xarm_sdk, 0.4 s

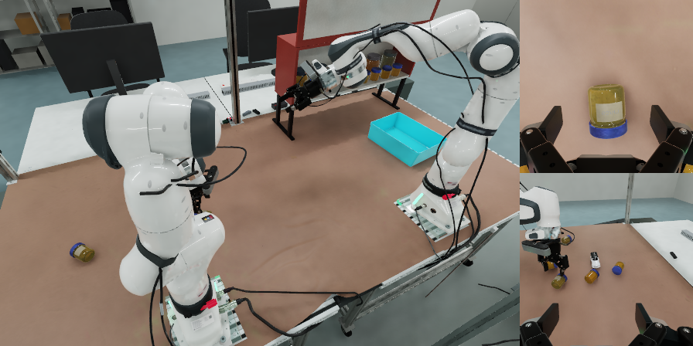R 477 -27 378, 19 87 -47, 98 -21 0, 88. L 332 391 95, -11 -16 -98, -82 57 0, 88. Camera -399 491 950, 66 -31 -69, -42 -91 1
right.set_servo_cartesian([477.2, -26.9, 377.9, -179.5, -62.2, 77.3])
right.set_gripper_position(850)
left.set_servo_cartesian([331.7, 390.9, 95.3, -179.8, -11.2, -124.5])
left.set_gripper_position(850)

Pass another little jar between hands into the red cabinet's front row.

right.set_servo_cartesian([476.5, -28.3, 378.8, -179.4, -62.3, 77.2])
right.set_gripper_position(847)
left.set_servo_cartesian([333.5, 389.3, 46.2, -179.8, -11.0, -120.6])
